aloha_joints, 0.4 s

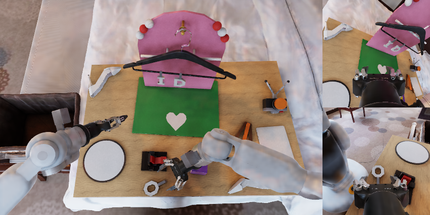R joints 8 50 -64 106 29 -15 -56, 269 57 143, -37 56 -74, 83 56 0, 77. L joints 87 -13 -57 -130 -140 28 -43, 446 238 309, 63 -39 -67, 7 -84 55, 61. Camera 167 26 1077, 40 8 -91, 14 -99 -2
[1.515, -0.224, -0.994, -2.274, -2.437, 0.494, -0.744, 0.61, 0.146, 0.879, -1.110, 1.842, 0.502, -0.261, -0.984, 0.76]

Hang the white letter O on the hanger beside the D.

[1.515, -0.224, -0.994, -2.274, -2.437, 0.494, -0.744, 0.61, 0.127, 0.877, -1.111, 1.834, 0.508, -0.253, -0.973, 0.77]
